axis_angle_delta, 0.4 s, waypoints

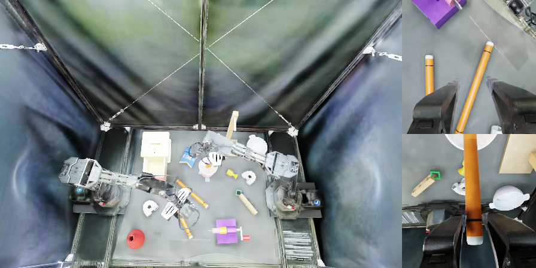R 145 -110 250, -2 -33 -94, 100 -1 -2, 17. L -98 62 164, -33 -38 -86, -79 61 3, 35. Camera -228 11 1225, 45 -1 -89, 2 -100 3

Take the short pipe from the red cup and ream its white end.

right position: -3.5 -6.6 2.0; rotation: 1.00 -0.03 0.01 27.2; gripper: 0.0
left position: 7.0 -5.3 8.6; rotation: -0.24 0.06 0.97 29.4; gripper: 3.6
